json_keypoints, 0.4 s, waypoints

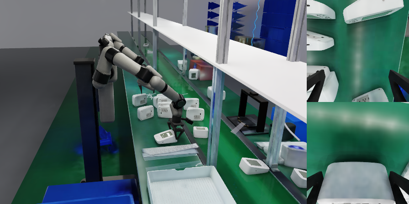R 404 -232 38, -9 -2 -100, 16 -99 1, 90. L 287 241 172, 1 -20 -98, -100 -4 0, 90. Camera 73 -1745 820, 12 93 -34, 99 -13 0
{"right": {"points": [415.1, -229.6, 157.6, 395.0, -178.1, 37.7, 412.7, -286.6, 38.6]}, "left": {"points": [285.3, 265.2, 289.9, 231.8, 238.7, 172.2, 341.6, 242.9, 172.6]}}

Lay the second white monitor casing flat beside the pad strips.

{"right": {"points": [418.5, -230.1, 153.0, 403.5, -182.0, 33.2, 414.3, -281.0, 33.5]}, "left": {"points": [285.3, 265.1, 289.9, 231.8, 238.6, 172.2, 341.7, 242.8, 172.7]}}
